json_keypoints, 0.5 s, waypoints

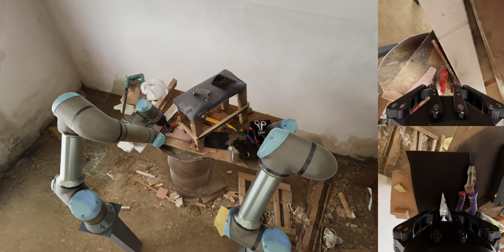R 646 -385 36, 43 20 -88, -37 93 4, 20. L 589 186 18, 25 -34 -91, 80 60 0, 36. Camera -223 -98 1231, 57 11 -81, 19 -98 0
{"right": {"points": [595.1, -409.6, 142.0, 653.7, -403.7, 35.5, 639.0, -366.7, 36.9]}, "left": {"points": [559.0, 226.7, 126.6, 611.2, 203.0, 17.5, 566.4, 169.5, 17.7]}}

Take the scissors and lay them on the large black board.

{"right": {"points": [595.0, -408.5, 139.5, 656.2, -410.2, 32.6, 635.4, -357.9, 34.7]}, "left": {"points": [558.2, 227.0, 127.4, 596.3, 192.4, 18.5, 580.3, 180.4, 18.6]}}
